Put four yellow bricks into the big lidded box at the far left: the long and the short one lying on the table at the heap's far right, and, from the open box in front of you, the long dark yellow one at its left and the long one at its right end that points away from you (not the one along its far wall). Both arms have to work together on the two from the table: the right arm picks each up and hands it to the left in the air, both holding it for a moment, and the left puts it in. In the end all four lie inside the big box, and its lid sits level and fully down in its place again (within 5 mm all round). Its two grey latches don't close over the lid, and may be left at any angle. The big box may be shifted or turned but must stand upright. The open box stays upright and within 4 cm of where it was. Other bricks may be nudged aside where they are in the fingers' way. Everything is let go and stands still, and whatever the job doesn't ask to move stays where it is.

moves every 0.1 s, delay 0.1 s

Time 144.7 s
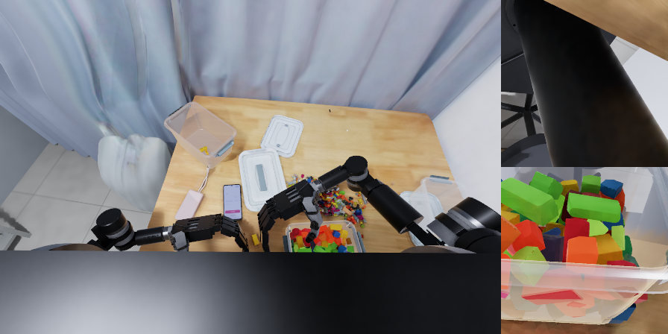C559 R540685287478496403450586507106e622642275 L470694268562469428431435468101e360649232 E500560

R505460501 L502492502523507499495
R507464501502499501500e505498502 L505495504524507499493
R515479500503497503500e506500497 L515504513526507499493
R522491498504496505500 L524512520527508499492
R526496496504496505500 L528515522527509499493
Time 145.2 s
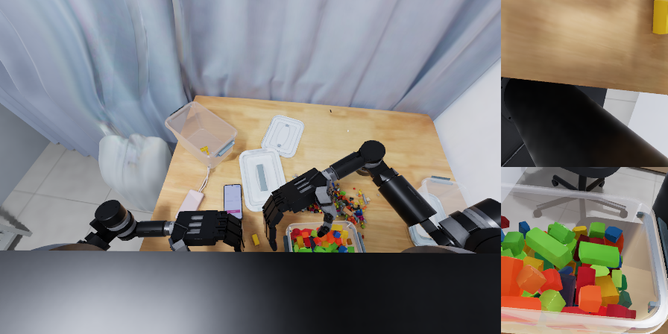C559 R546668287481498402447584509106e628641276 L475693272551508414425456451081e363649236 E500560

R527499496504496506500 L529516523527509499492
R528499496504497506500 L529516524528508499493
R528499496504497505500 L529517523528508499491
R527499497504496505500 L529517522526509499493
R526499497504496505500 L528517522525508499492
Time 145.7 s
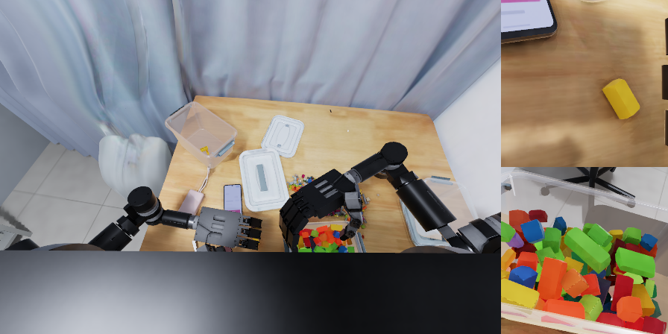C559 R561667285489505401437577511106e637641272 L490703286538554425415487448058e377651250 E500560

R518499497503498503500 L520516515518505499500
R510500498502499501500 L512515507509503500500
R505500500e498502497 L505508503504502500500
Re496502498
hold
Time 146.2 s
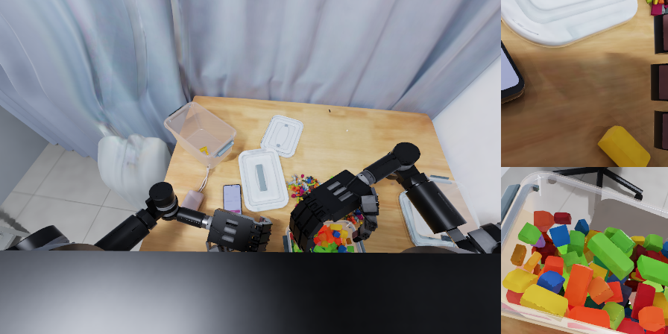C559 R568666284492509401434574512106e641641269 L498710291533570437412500453054e387650256 E500560

hold
hold
L508505503501500499496
L517510506502500498500
L519512506502500498500
L518513506502499498500
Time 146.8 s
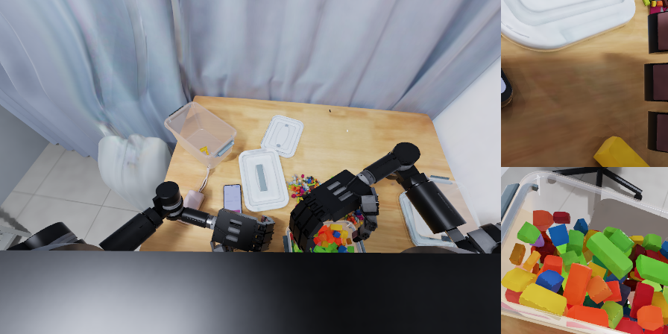C559 R568666284492509401434574512106e640641269 L502713293535571439412503453049e392650258 E500560

L511513503
L503513500
L500512500
L500510500
L501506500500500500492
